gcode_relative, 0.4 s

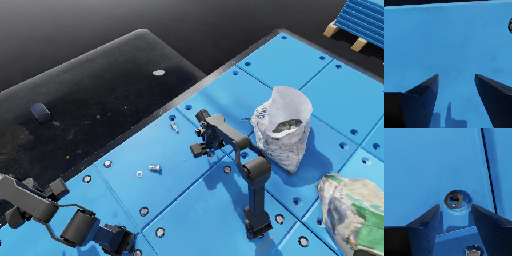R 344 -126 29, 2 1 -100, 33 -95 0, 39. L 137 508 126, 5 10 -99, 59 -80 -6, 44. Camera -101 -13 944, 54 -4 -84, -10 -99 -2

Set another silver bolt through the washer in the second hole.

T1 G91 G1 X-13.1 Y53.4 Z41.8 A6.9 B2.7 C-26.8 S43.9
T2 G91 G1 X0.0 Y0.0 Z0.0 A0.0 B0.0 C0.0 S43.7
